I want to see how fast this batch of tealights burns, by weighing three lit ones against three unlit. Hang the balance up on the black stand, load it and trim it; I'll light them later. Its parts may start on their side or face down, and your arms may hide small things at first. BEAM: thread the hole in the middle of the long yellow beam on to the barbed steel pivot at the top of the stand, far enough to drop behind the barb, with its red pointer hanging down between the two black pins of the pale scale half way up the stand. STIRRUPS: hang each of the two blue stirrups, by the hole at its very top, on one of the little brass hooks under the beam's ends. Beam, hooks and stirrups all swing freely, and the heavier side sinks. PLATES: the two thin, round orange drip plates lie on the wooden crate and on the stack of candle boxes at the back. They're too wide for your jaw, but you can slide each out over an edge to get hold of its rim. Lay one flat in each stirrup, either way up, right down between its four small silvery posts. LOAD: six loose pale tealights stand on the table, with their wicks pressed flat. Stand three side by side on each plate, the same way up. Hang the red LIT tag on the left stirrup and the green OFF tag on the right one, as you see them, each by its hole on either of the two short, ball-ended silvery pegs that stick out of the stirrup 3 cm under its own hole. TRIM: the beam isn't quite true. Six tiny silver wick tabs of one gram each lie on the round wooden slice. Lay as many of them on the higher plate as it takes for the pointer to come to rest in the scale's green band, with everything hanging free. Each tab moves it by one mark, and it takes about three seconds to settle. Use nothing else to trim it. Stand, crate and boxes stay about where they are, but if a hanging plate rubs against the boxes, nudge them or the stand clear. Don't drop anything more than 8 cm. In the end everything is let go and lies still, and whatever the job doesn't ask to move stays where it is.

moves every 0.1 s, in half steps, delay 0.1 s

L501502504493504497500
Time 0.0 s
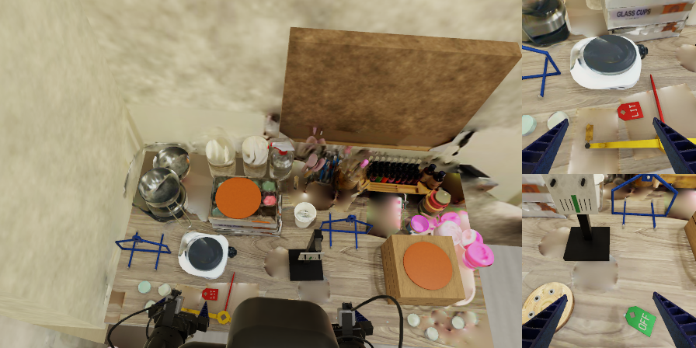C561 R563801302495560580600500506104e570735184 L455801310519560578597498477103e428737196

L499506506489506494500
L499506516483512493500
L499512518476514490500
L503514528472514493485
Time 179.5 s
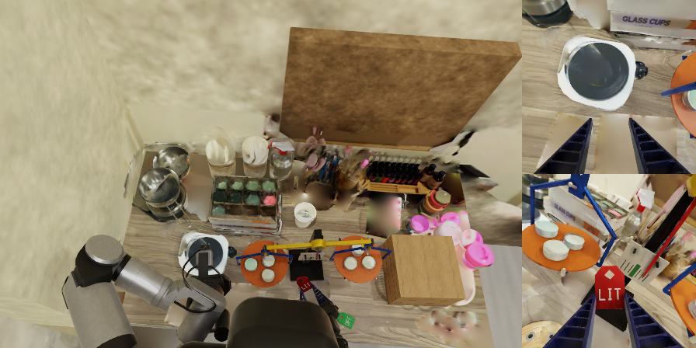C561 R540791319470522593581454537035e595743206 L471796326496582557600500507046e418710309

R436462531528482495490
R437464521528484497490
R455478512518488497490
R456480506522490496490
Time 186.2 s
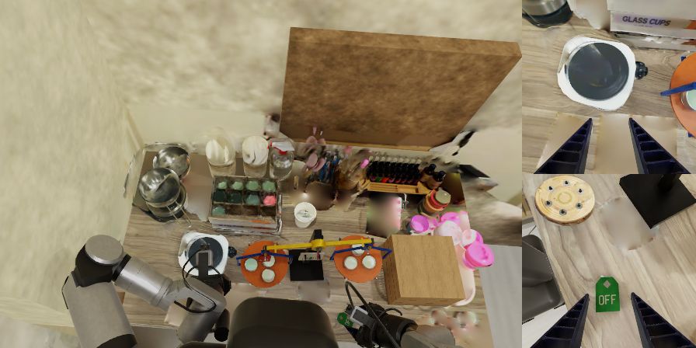C561 R577816297453583531546493588052e628702240 L471796326496582557600500507046e418710309

R517506493491500497500
R511506494
R510504496495500497500
R510504496493502497500
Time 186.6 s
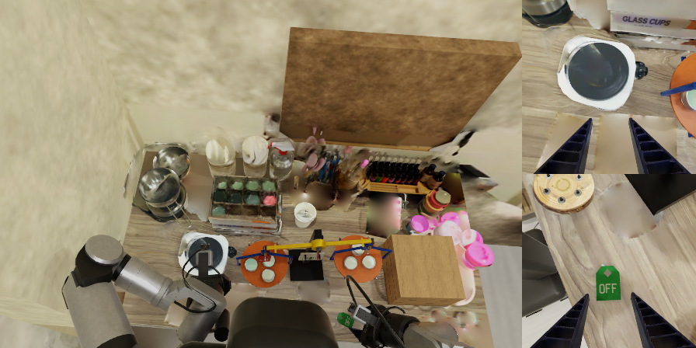C561 R580817296455585528547496588052e628702241 L471796326496582557600500507046e418710309

R511504494493500497500
R511506492493500497500
R507504495
R504502497
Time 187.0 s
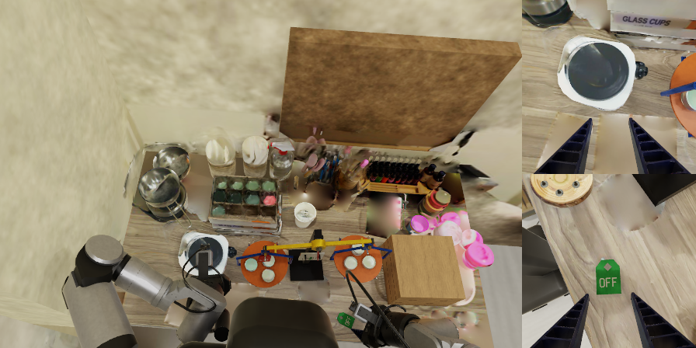C561 R582818295456586525548499588052e628702241 L471796326496582557600500507046e418710309

hold
hold
hold
R496514499498498500500
R488526502498496500500
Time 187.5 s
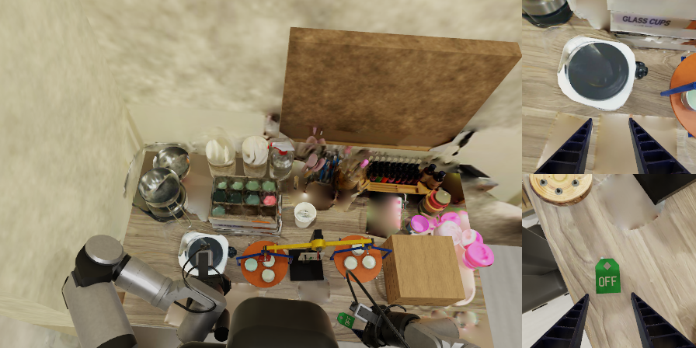C561 R581819295456587524547500588052e627703242 L471796326496582557600500507046e418710309

R485530505
R487528506
R490522504
R493516505
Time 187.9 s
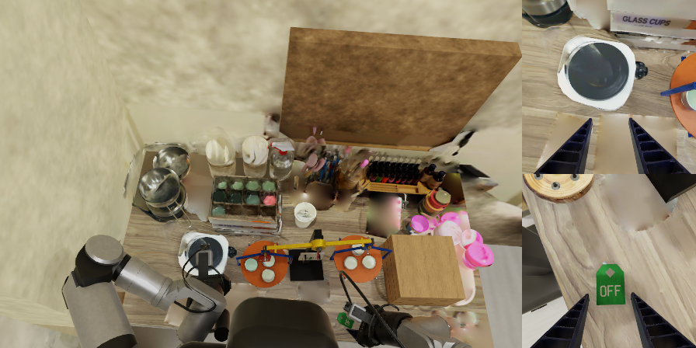C561 R578824296455586523546500589052e626709242 L471796326496582557600500507046e418710309

R496508503500500498460
R500502500500500500460
R498498498500498500461
R500500500500500500466
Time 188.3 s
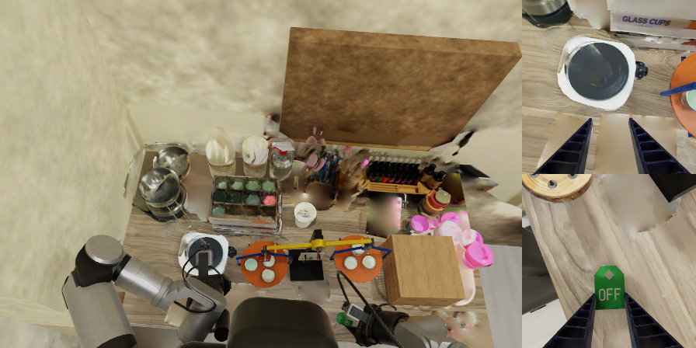C561 R578825296456587523546500589035e626710243 L471796326496582557600500507046e418710309

R500484500500500500466
R500468500500500500466
R500462500
R498464498
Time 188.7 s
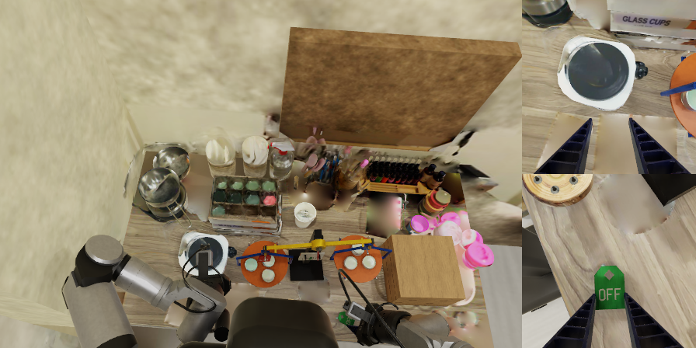C561 R579821296456587523546500589035e627707243 L471796326496582557600500507046e418710309

R498478498
R496492501
hold
hold
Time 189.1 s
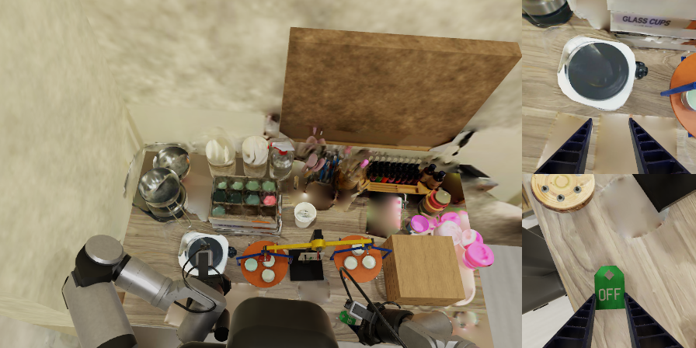C561 R578818296456587523546500589035e627703242 L471796326496582557600500507046e418710309

hold
R499488504507502503490
R499478508513506506490
R500464514522512508490
R499454516528516509490
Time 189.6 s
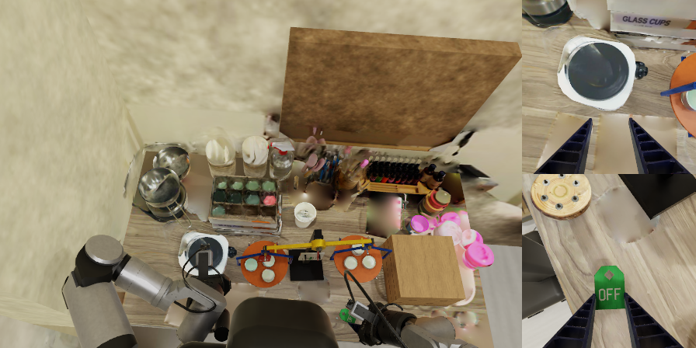C561 R578814299454582533550493586035e628700240 L471796326496582557600500507046e418710309

R501450516530518511490
R499452516530518511490
R501454518531516513490
R503458516529516515490
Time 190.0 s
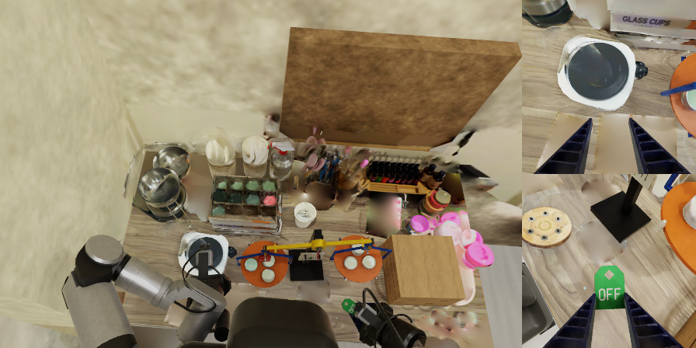C561 R578803304454567557562479575035e628695237 L471796326496582557600500507046e418710309

R507460515529516515490
R509462517529518513490
R509462517529518513490
R507462519531516515490
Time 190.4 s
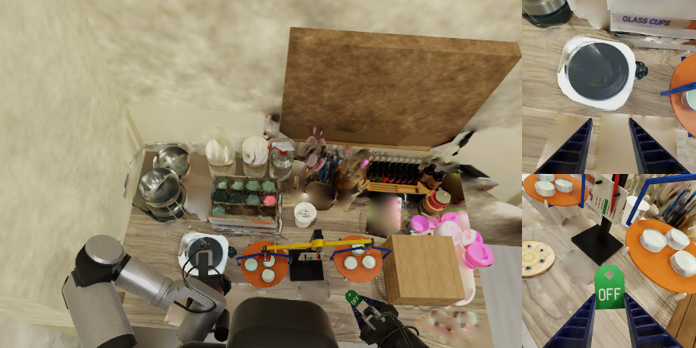C561 R579794308455548576573471561035e627697233 L471796326496582557600500507046e418710309

R510464521531516515490
R512464522529518515490
R512464524529516517490
R510462525531516517490
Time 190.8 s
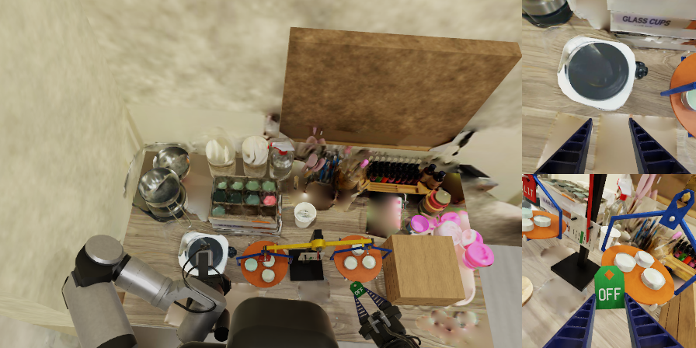C561 R580786313461524589583469545035e626706229 L471796326496582557600500507046e418710309

R513464526531516515490
R513464526531516515490
R515466526531516513490
R512466524531516513490
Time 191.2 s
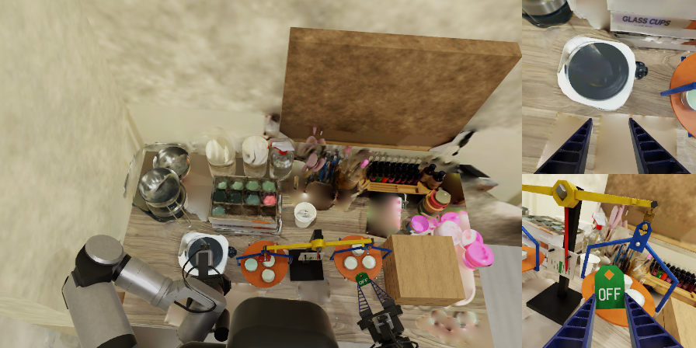C561 R582778318470499595591470528035e622718225 L471796326496582557600500507046e418710309

R514468522533516515490
R514470522533516515490
R512478524526512510490
R508484525519508507490
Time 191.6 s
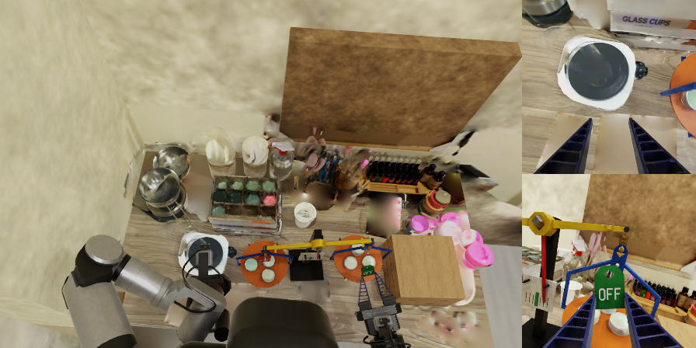C561 R584772323481476595596475512035e617729225 L471796326496582557600500507046e418710309

R508490521513506506490
R503496518507504503490
R503500516
R502500514
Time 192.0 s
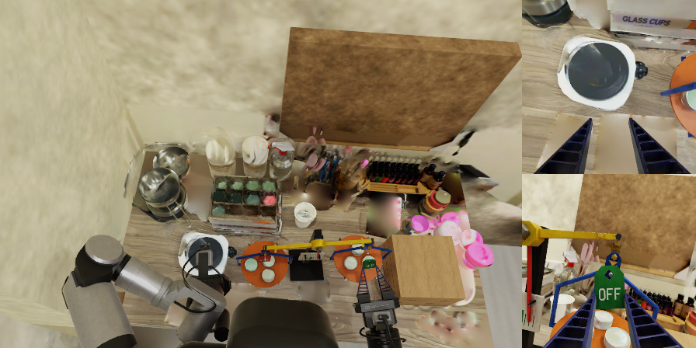C561 R585771326485469594597477508035e614735227 L471796326496582557600500507046e418710309

R502502512
R502502512502500500490
R502502514
R502502510
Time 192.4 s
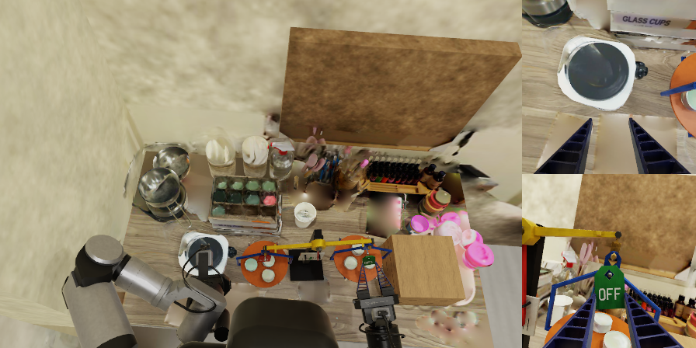C561 R585771329485469594597477508035e613736228 L471796326496582557600500507046e418710309

hold
hold
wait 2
R501500504502502500490
R499502508504502497490
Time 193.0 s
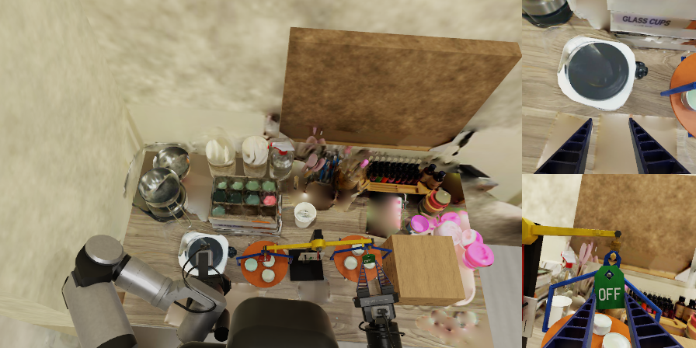C561 R585771330485469594597477508035e613737229 L471796326496582557600500507046e418710309

R500502512
R500500512
R500500512
R500502512
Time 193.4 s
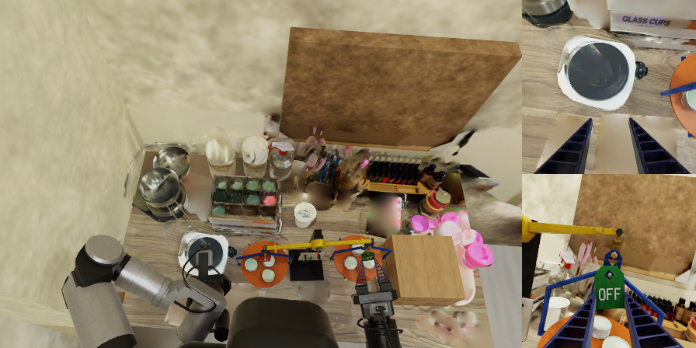C561 R585772332485467593597476507035e612738230 L471796326496582557600500507046e418710309

R502504512
R502506510
R501504506
hold
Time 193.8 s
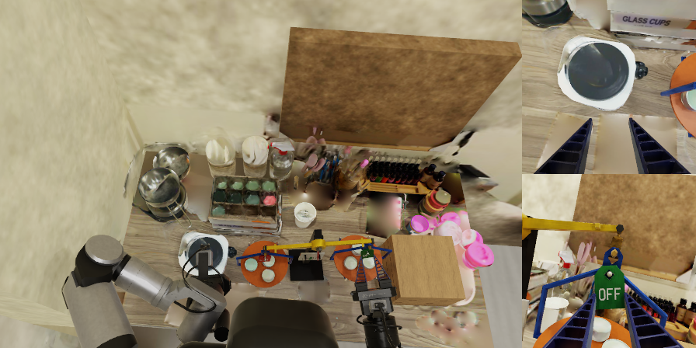C561 R585772334485467593597476507035e611739231 L471796326496582557600500507046e418710309

hold
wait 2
R500500500500502500518
R500500500500502500518
R500498500500500500516
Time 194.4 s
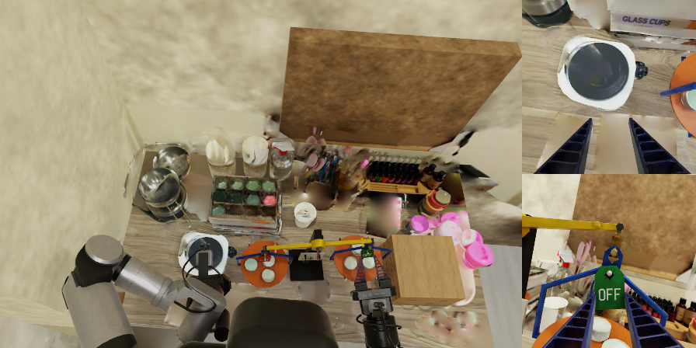C561 R585773334486467593597476506049e611739231 L471796326496582557600500507046e418710309

hold
R502506479
R505514461
R506522444498500498500
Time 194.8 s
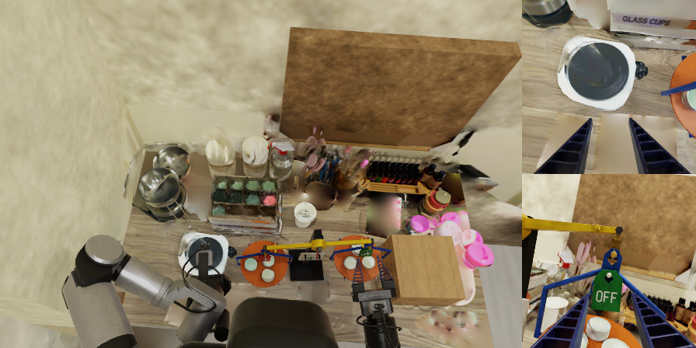C561 R585774330486467593597476506052e611738230 L471796326496582557600500507046e418710309

R508524440494500499500
R494522454481498497500
R483518471471496495500
R470514479467494498500
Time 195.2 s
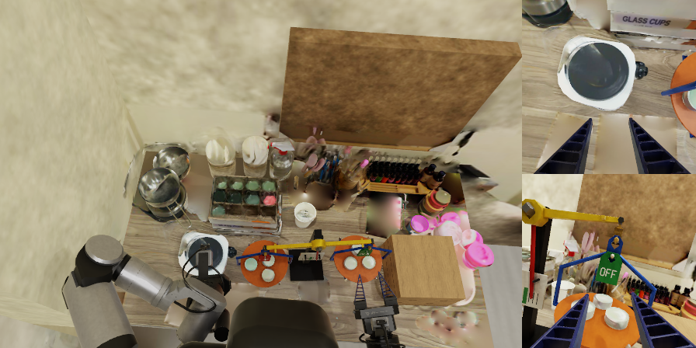C561 R585779322484479597596474510052e614733225 L471796326496582557600500507046e418710309

R464516480465492498500
R458518481465492498491
R454520480465492496491
R449524476467492498487
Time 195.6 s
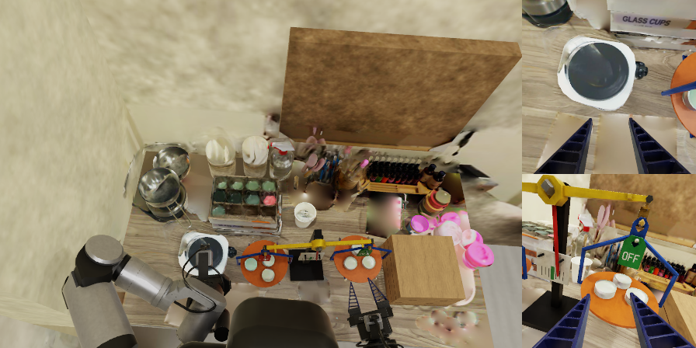C561 R577784318479506598594475522045e619723222 L471796326496582557600500507046e418710309

R447526475467492498492
R443532475465490498487
R439532476467488500491
R441534478469486499490
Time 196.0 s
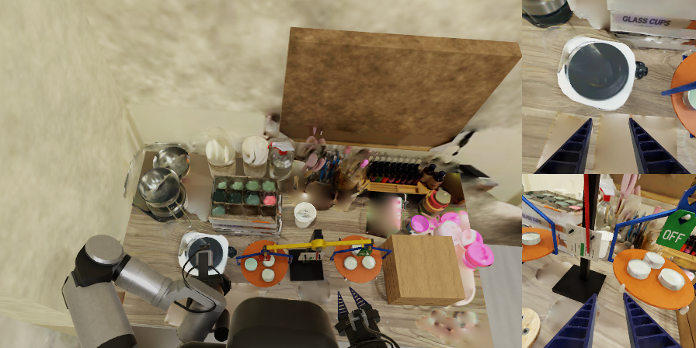C561 R566792312473531591592480534029e621719222 L471796326496582557600500507046e418710309

R441538478470484501494
R461520488484488503500
R463522488486486502500
R456540483478482502500
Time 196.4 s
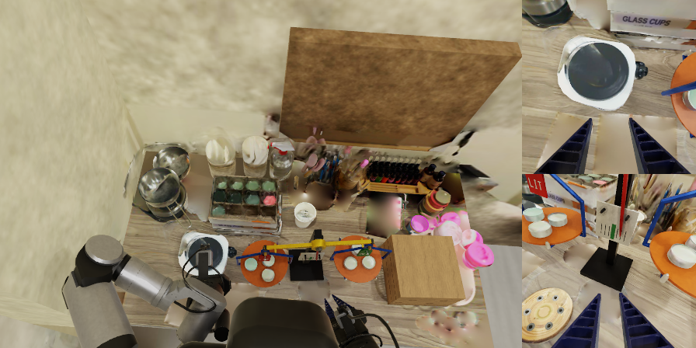C561 R557799309464545582588488545024e622719225 L471796326496582557600500507046e418710309

R466528490484486501500
R468526489486484500500
R465536484484482499500
R469532487486482498500
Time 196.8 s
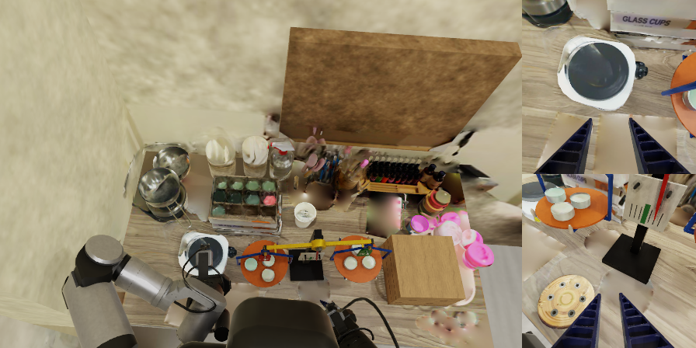C561 R549806306455555570582495557024e623720231 L471796326496582557600500507046e418710309

R474526488489484498500
R480520491491486495500
R484516491493488497500
R488512492495490497500
